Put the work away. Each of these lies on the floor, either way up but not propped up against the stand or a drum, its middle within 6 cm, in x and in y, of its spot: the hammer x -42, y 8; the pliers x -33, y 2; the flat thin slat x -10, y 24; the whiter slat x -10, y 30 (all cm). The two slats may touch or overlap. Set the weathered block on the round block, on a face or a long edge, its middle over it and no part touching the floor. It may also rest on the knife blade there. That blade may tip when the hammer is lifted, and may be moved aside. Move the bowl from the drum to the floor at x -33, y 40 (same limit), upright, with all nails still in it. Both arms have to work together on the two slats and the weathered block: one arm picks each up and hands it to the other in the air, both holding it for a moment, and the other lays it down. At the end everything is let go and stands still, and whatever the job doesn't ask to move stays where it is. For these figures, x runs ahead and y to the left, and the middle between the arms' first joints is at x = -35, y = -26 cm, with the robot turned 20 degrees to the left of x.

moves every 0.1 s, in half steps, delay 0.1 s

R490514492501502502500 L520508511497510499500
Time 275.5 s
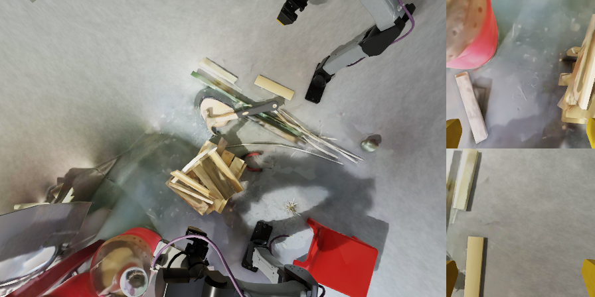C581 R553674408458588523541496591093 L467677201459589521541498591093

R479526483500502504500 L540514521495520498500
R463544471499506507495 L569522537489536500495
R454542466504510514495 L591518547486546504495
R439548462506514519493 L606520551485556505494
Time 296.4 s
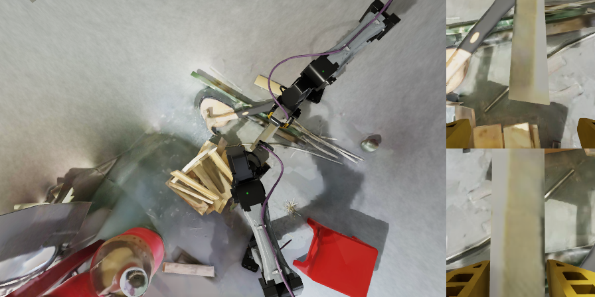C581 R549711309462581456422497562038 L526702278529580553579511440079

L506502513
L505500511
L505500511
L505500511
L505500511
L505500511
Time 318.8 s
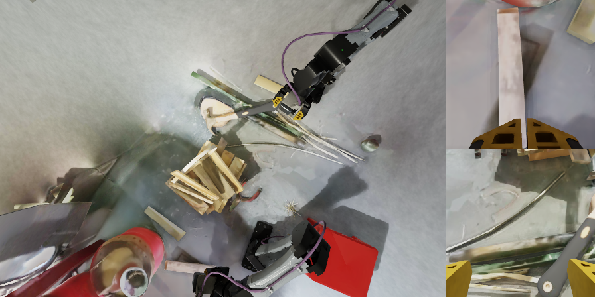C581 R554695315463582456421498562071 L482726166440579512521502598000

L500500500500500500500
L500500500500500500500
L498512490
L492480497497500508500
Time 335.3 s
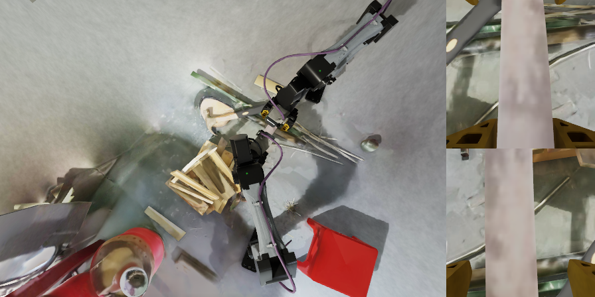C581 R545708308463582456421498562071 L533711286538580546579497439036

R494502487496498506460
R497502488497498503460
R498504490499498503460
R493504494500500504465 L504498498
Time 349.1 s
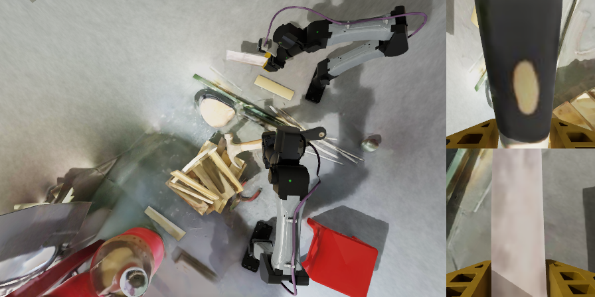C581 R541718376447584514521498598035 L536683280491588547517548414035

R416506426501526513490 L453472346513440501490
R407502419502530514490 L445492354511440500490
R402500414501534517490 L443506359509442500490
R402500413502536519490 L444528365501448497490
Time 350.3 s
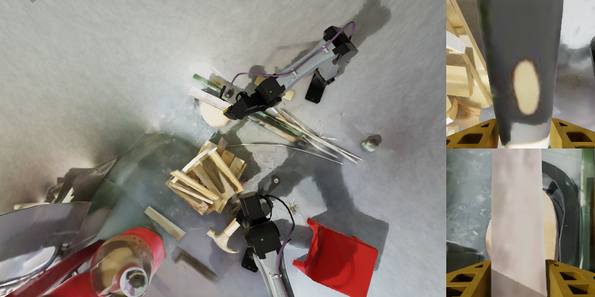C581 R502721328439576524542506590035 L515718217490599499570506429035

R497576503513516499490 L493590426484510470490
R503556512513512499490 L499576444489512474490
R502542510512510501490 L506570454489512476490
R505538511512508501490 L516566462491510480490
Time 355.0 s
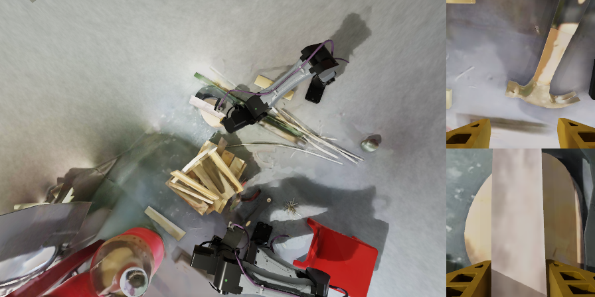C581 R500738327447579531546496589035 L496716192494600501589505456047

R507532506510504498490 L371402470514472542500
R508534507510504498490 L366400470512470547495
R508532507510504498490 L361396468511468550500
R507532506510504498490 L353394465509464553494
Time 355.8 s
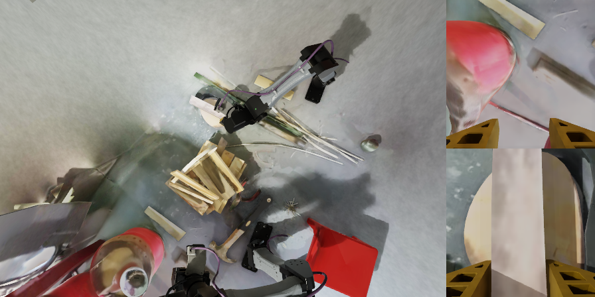C581 R500738327447579531546496589035 L465686181460592503591540490034

R508534507510504498490 L348418454497460556500
R508530507510504498490 L372456459496468546500
R507522506508504499490 L385478464496476539500
R505514506506504499490 L409480473493482534500
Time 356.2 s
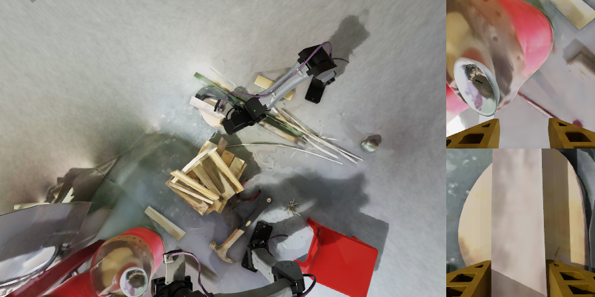C581 R501741327448579532546494588035 L451680177448586497585552502033

R505512506506504499490 L426482476495486528500
R505512506506502499490 L436480479494488525500
R505512506506502499490 L439480481495490524500
R505512506506502499490 L442480482495492522500
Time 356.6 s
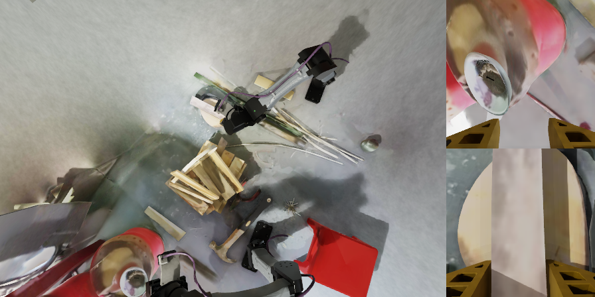C581 R501741327448579532547495588035 L448680176445583495583555505033

R505512506508502499490 L442482484495492522500
R505512506506502499490 L444482483495492522500
R505512506506502499490 L444482483495492522500
R505512506506502499490 L444482483495492522500
R505512506506502499490 L444482483495492522500
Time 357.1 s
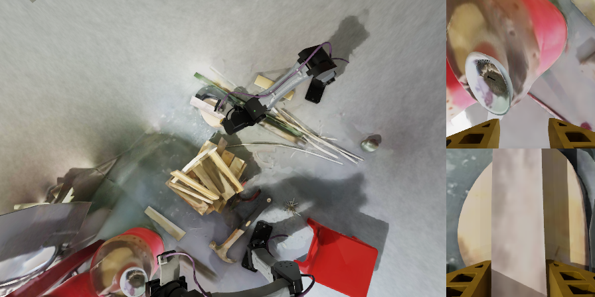C581 R501741327448579533547494588035 L448680176445583495583555505033

R505512506506502499490 L444482483495492522500
R505512506506502499490 L444482483495492522500
R506512504 L444482483495492522500
R506508504 L446480483495492522500
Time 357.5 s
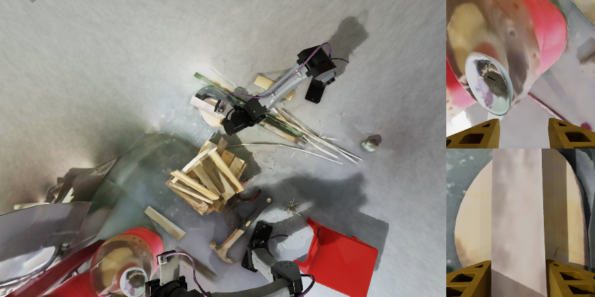C581 R501741328448578534547493588035 L448680176445583495583556505033

R504506505 L446480483496492521500
R504506505 L446480483496492521500
R504506505 L446480483495492522500
R504506505 L445480485495492522500
R504506505 L445480485495492522500
R504506505 L445480485496492521500
R506506504 L445480485496492521500
R506506504 L445480485495492522500
R506506504 L445480485495492522500
R506506504 L445480485495492522500
R506506504 L445480485496492521500
R506510504 L445480485495492522500
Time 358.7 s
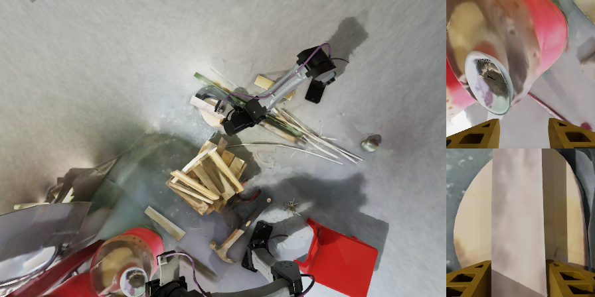C581 R501742328448578535547493588035 L448680176444583495583556505033

R505512502 L449480488496494520500
R504510500501500497522 L453480488496494520500
R504508500501500497522 L453480488496494520500
R504508500501500497520 L454480490496494520500
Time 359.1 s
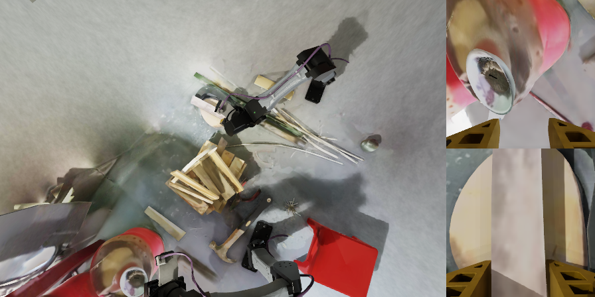C581 R501742328447577536548492588046 L447680175444583494583556506033

R504508500 L454480490496496520500
R505510498 L454480490496496520500
R506510499 L452480491496496520500
R511488495 L452480491496496520500
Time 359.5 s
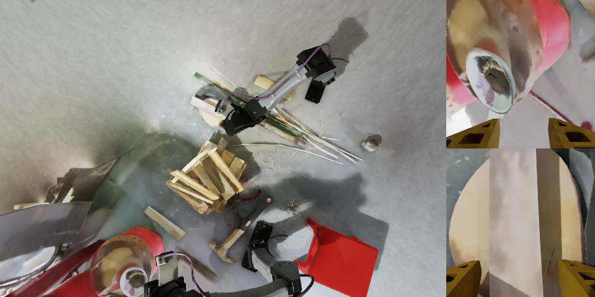C581 R501742328447577536548492587056 L447680175444583493583556506033

R519464494 L452480491496496520500
R532430494496500491500 L455478492496496521500
R544394496494500487500 L455478492496496521500
R564370521486502482508 L457480493497496519500
R587360547479502477508 L460480494497496519500
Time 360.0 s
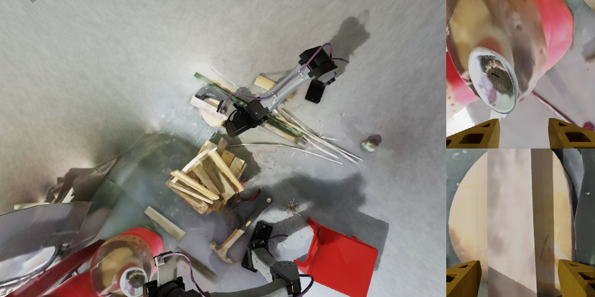C581 R504738328450578537548489587057 L446680175443582493582557506033

R610386578473500470510 L462480493498498516500
R626426599474500461506 L463480495497498517500
R637468614475496454509 L463480495497498517500
R636484608475492454506 L463478495497498519500
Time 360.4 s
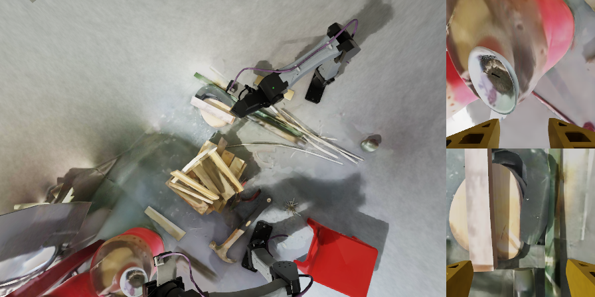C581 R517719342458585530552496585071 L446680174444582492582557506033

R636498599471488460509 L463478495497498519500
R631504592470484467506 L463478495497498519500
R625524582469482475508 L463478495497498517500
R613540572469480479505 L464478494498498516500
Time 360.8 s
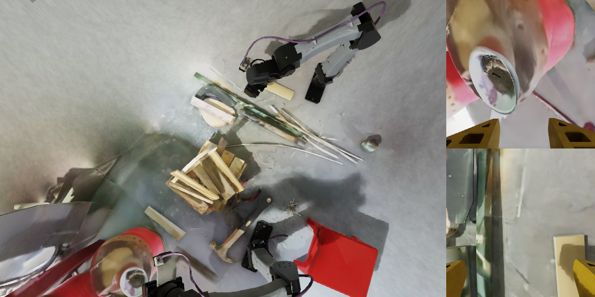C581 R535721363471593523553496585082 L445680174443582492582558506033

R590554549472480486505 L467480495498498516500
R564558530473478493500 L470480496498498516500
R528550503477480502500 L470478496498498516500
R504540489479482507500 L470478496498498516500
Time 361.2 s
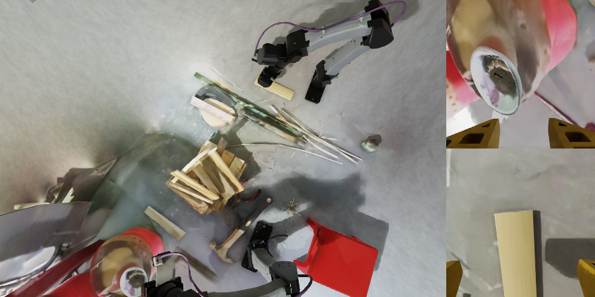C581 R549731374481597517552495586086 L445680174443582492582558506033

R490516478481484511500 L472480495498498516500
R488500479483488512500 L472480497498498516500
R491492480484490509500 L472480497498498516500
R496492482485492507500 L472480497498498514500
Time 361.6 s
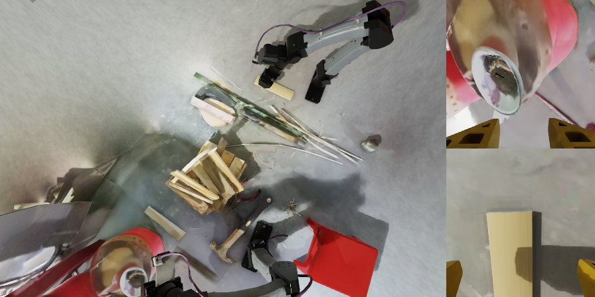C581 R549736374479597514548498588086 L444680174443581492581558506033

R501492482486492504500 L472480497498498514500
R503492481486492502500 L472480497498498514500
R503492483486494502500 L472480497498498514500
R503492483486494502500 L472480497498498514500
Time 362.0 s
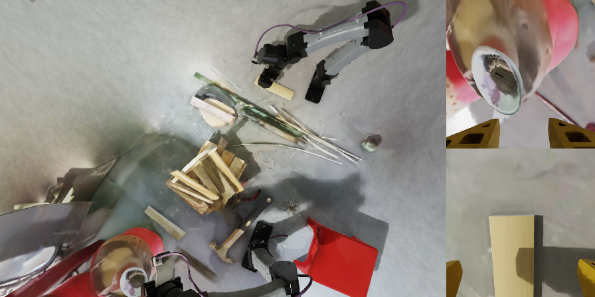C581 R548736374478597514548499588086 L444680174442581492581558507033

R503492483486494502500 L474480496499500513500
R505492482487494501500 L477482497499500513500
R505492482487494501500 L478482499499500512500
R504492480486494502500 L478484501499500512500
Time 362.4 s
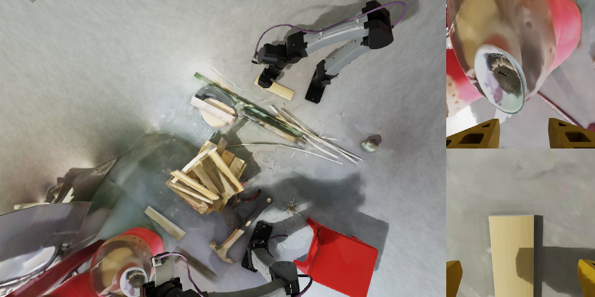C581 R548736374478597514548499588086 L444680174442581491580559507033

R504492480486494502500 L478484501499500512500
R504492480486494502500 L479484498499500512500
R504492480486494502500 L479484496499500512500
R504492480486494502500 L479484498499500512500
R504492480486494502500 L480484500499500512500
R504492480486494502500 L478484501499500512500
R504492480486494502500 L479484498500500511500
R504492485488494503500 L479484498500500511500
R503492488492494501500 L479484498499500512500
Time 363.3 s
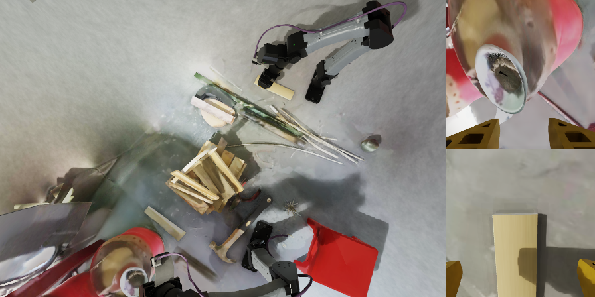C581 R548735373477597510547502588086 L444680174441581491580559507033

R505496491494496501500 L480484500499500512500
R506500493 L480484500500500511500
R505500496 L480484500500500511500
R505500496 L480484500500500511500
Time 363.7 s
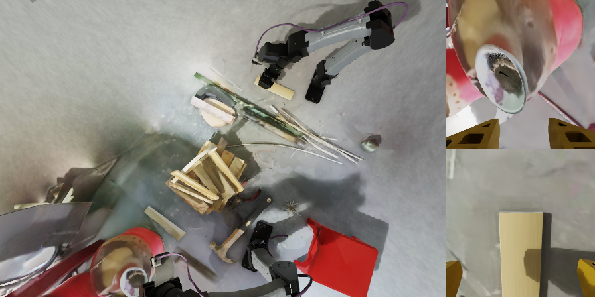C581 R548735373476597508546504589086 L444680174441580491580559507033

R505500498 L480484500499500512500
R503516497500500489500 L471502500499500503500
R498534496500500480500 L465520500501500493500
R498546496499500474500 L460530498502500490500
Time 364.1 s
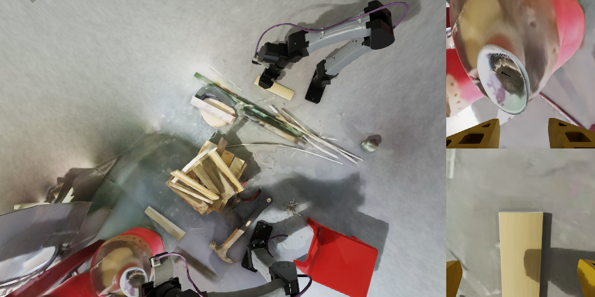C581 R548736373477597508546503589086 L442681174442581491581559507033

R496548495498500472500 L460524498501500493500
R491536495499500478500 L469514499500500496500
R489532494499500483500 L471506500499500498500
R491532495498500486500 L475506498499500498500
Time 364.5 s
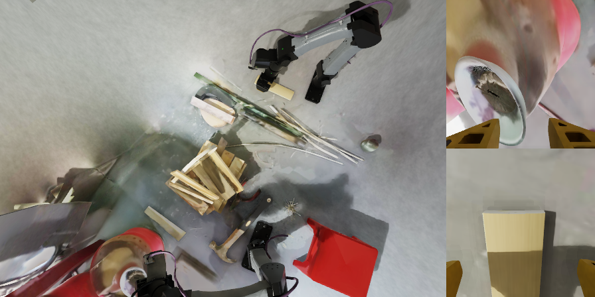C581 R548744373491599508546497589086 L438688173449586492585552507033

R491530495499500487500 L478510499501500497500
R489518494499500492500 L482502499
R485508496 L487492499
R487502495 L489484500
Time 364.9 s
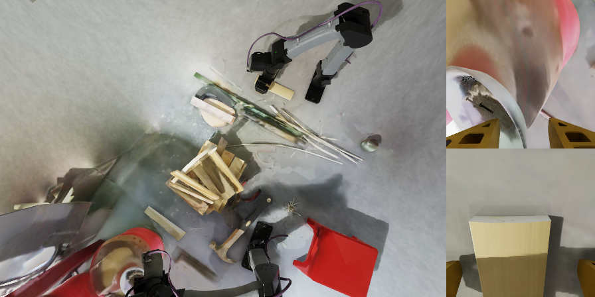C581 R549748373497600508545494589086 L436692173453588492587548508033

R491502495 L490482502501500506500
R491502495 L490482502499502507500
R491502495 L490482502501502506500
R491502495 L490484502
R491502495 L490482502499502507500
R491502495 L491482504499502507500
R491502495 L490482502501502506500
R494502496 L490482502
